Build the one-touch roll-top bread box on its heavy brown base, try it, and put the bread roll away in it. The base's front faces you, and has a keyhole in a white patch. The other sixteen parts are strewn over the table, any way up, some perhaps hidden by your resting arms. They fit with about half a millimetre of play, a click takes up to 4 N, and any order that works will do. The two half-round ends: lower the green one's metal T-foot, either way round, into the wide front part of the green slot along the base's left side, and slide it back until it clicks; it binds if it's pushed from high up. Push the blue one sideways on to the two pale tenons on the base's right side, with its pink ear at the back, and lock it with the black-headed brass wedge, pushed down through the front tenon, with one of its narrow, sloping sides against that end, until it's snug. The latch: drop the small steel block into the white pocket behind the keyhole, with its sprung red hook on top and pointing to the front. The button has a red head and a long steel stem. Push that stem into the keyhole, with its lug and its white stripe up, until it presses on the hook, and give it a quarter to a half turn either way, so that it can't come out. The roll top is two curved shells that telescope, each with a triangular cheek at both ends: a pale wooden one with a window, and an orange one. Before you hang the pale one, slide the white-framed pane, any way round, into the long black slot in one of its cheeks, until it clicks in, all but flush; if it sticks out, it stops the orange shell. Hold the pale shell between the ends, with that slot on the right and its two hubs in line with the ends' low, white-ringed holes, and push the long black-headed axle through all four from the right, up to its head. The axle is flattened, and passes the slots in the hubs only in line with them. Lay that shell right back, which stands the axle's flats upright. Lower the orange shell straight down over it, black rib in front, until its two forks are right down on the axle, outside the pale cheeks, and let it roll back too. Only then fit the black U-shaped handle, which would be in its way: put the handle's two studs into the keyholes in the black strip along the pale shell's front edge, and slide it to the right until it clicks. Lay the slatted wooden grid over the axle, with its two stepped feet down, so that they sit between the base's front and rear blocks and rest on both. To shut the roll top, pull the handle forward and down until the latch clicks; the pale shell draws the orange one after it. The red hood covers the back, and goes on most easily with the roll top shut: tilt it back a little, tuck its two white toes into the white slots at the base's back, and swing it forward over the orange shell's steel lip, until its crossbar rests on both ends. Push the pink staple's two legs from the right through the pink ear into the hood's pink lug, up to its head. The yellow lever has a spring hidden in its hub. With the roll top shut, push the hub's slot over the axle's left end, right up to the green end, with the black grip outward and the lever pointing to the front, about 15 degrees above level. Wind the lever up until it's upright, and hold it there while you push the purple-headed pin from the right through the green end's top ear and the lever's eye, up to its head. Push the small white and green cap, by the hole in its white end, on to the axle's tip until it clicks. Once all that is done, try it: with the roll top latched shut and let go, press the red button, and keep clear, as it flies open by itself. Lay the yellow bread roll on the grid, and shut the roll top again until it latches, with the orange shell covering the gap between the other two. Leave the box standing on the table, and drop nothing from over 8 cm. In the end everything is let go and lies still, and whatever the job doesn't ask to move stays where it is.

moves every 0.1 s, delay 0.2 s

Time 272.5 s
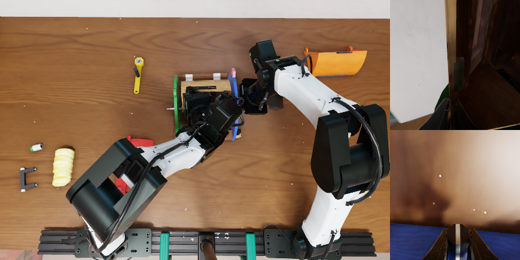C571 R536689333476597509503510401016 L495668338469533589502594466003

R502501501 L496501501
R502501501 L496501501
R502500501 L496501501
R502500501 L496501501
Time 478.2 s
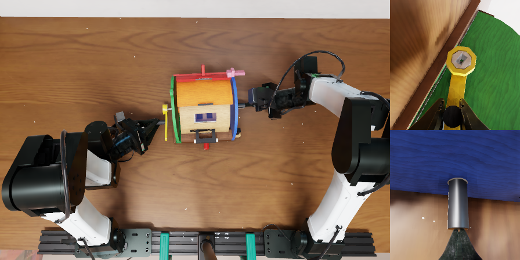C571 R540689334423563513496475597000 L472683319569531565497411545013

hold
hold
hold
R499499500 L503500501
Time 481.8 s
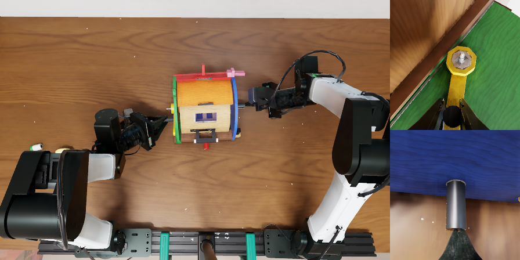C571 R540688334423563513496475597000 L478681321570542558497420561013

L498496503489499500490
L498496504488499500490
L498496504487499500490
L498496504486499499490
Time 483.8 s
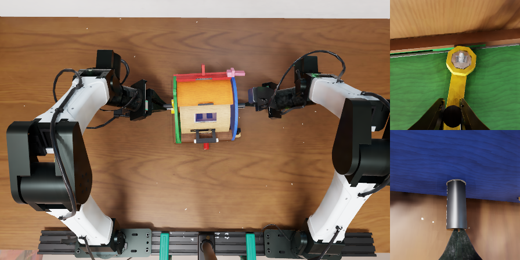C571 R540689334423563513496475597000 L478676328571570509496491600013

L497500506486499498490
L497501507485499498490
L497501505490499498490
L497501503495499498490
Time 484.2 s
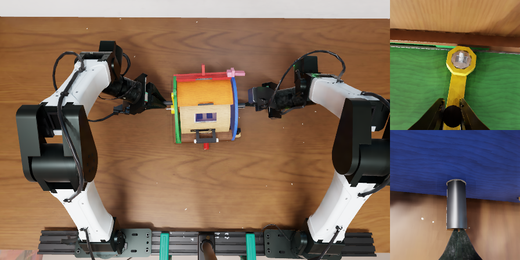C571 R540689334424563513496475597000 L478675330572570497496509600013

L497501501
L497501501
L497501501
L497501501
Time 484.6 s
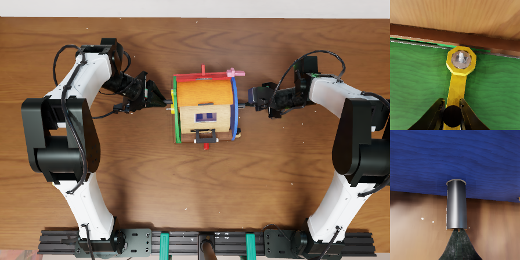C571 R540689334424563513496475597000 L478675330572569493495514599013

L498501501
hold
hold
hold
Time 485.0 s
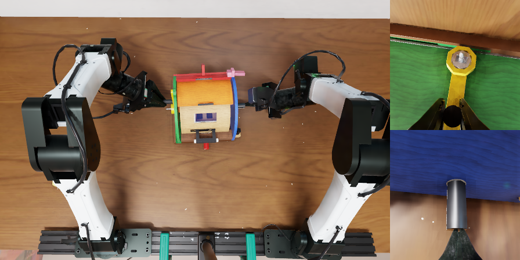C571 R540689334424563513496475597000 L478675330573568493495515599013

hold
R510499500
R521498500499501500500
R526497502494506498500
R530496509492512496500
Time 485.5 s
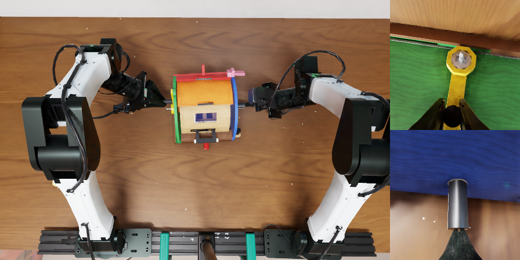C571 R540689332423563512495476597000 L478675330573568493495516599013

R534497514489517493500
R539498514486521491500
R541499515485523488500
R542499515484524487500
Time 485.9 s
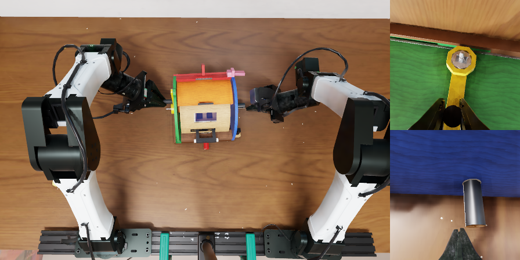C571 R542688330424564507500489599000 L478675330573568493495516599013

R542498515485525487500
R543497515485526486500
R543496513485527486500
R544494514486527486500
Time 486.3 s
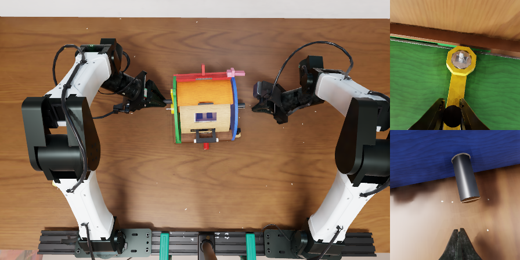C571 R546689329429570506514505599000 L478675330573568493495516599013

R544492514487527486540
R545492513488528486540
R545492513489528485526
R545491512488528485500
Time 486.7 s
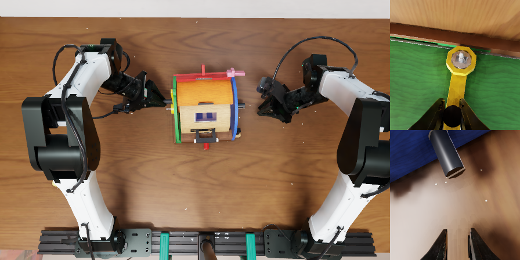C571 R551690329437578504536524590028 L478675330573568493495516599013

R545491511489529485500
R546491511490529485500
R547491510490529485500
R547490510490529485500
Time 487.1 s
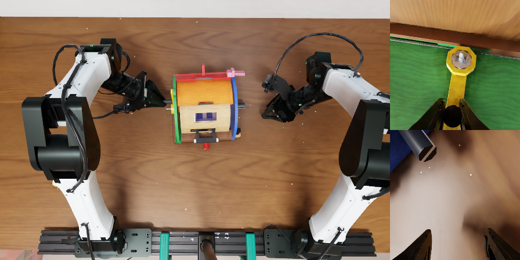C571 R556690328446584503556533576042 L478675330573568493495516599013

R547490510491530484500
R547489510492530484500
R547488508492530484500
R548488509493531483500
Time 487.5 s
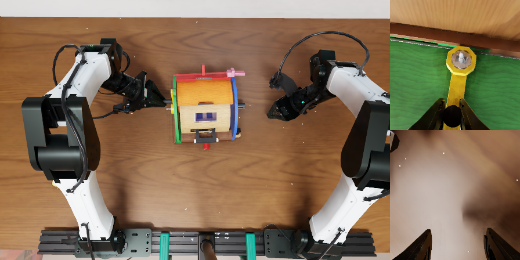C571 R561690327455589501574537556042 L478675330573568493495516599013

R548487508494531483500
R549487508494531483500
R549486507495531483500
R550486507496531482500
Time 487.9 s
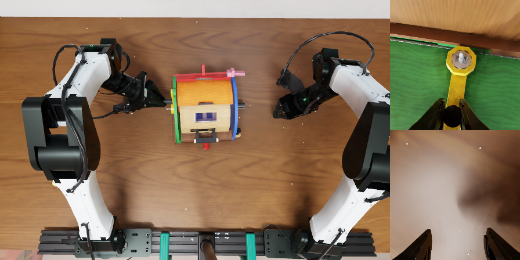C571 R567690326464593499588534532042 L478675330573568493495516599013

R548486506496530483500
R547485506498527484500
R544486507499524485500
R540486507501519487500
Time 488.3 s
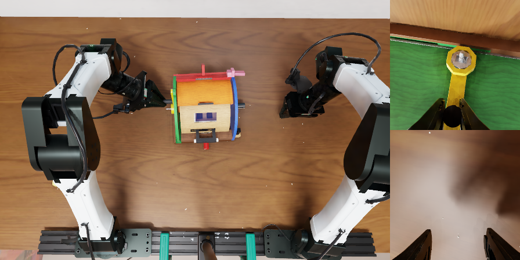C571 R572689325473596496596527507042 L478675330573568493495516599013

R538486508502517487500
R539485507502517487500
R540485506501518487500
R541484506501519487500
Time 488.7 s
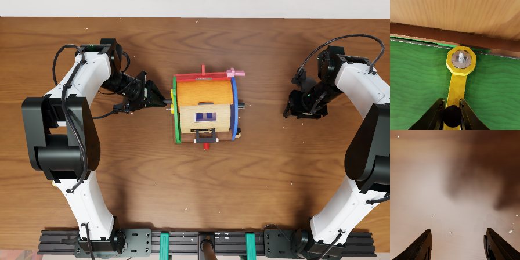C571 R575689324478598495597521493042 L478675330573568493495516599013

R538485508503515488500
R535486508504511489500
R533486508504508491500
R532486508505507491500
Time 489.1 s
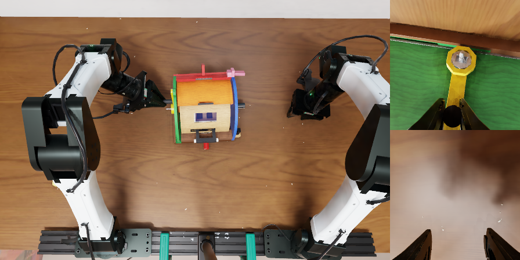C571 R577689324482598494597517482042 L478675330573568493495516599013

R531486509505507492500
R531487508505506492500
R526489507504505493500
R516493504502502495500
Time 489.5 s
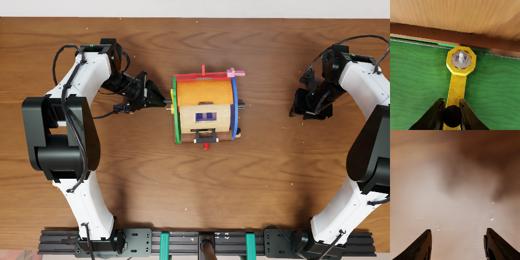C571 R580687324485599496597514479042 L478675330573568493495516599013

R507498502500501497500
R503500501
hold
hold
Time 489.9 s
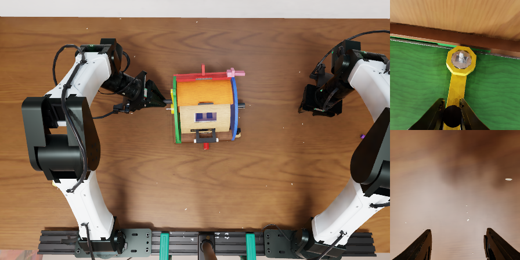C571 R585685326490599499597510476042 L478675330573568493495516599013

R499502499
R499502499
R499502499
R499502499
R499502499
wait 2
R505500498498507497500
R511499495497515494500
R517498495496521491500
R520496495497524489500
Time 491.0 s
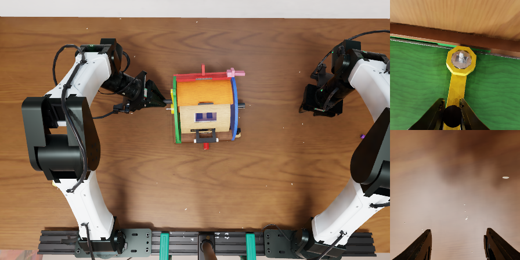C571 R585685326490600499596509475042 L478675330573568493495516599013

R521495496497525488500
R522494495498526488500
R523493495499526487500
R523493495499526487500
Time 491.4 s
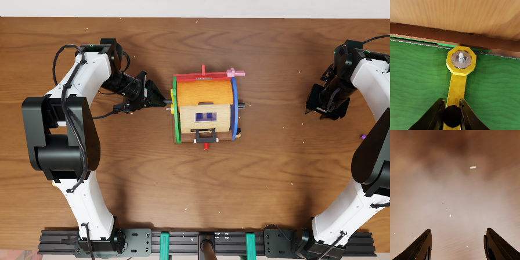C571 R590684323499600495588498452042 L478675330573568493495516599013

R523492495500526486500
R523491496501526485500
R523491495501526485500
R523490495501526485500
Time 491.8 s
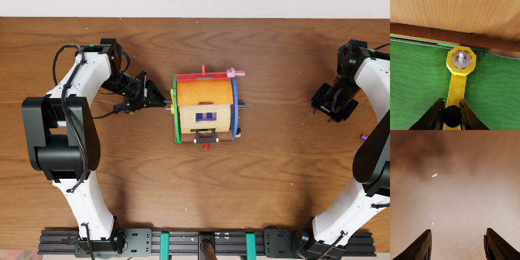C571 R596683322509599491572488432042 L478675330573568493495516599013

R524490495502526484500
R524491495503526484500
R524492494503525484500
R524492494504525484500
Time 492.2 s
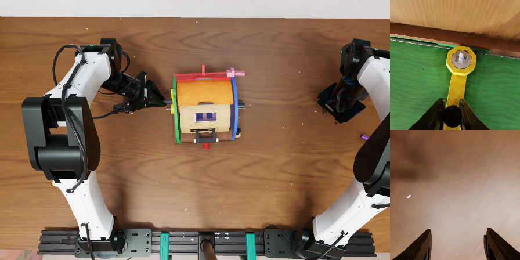C571 R602681320519598488550480416042 L478675330573568493495516599013

R524491494504525483500
R524491494505525483500
R525492494505525482500
R525493493505524482500
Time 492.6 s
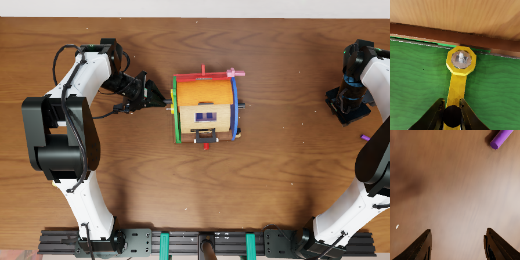C571 R608680318528595485525477406042 L478675330573568493495516599013

R525494493506524482500
R525496493506524482500
R525498493506524481500
R525501492506523481500
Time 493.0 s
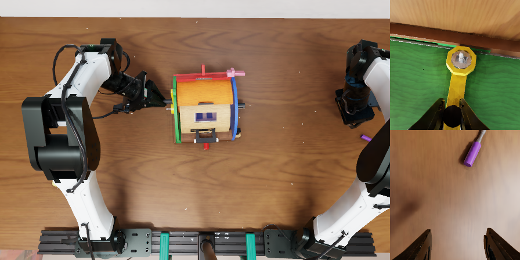C571 R613678316537591482502480402042 L478675330573568493495516599013

R526507491506523481500
R527513490505522481500
R524522487502519484500
R518526485500514488500
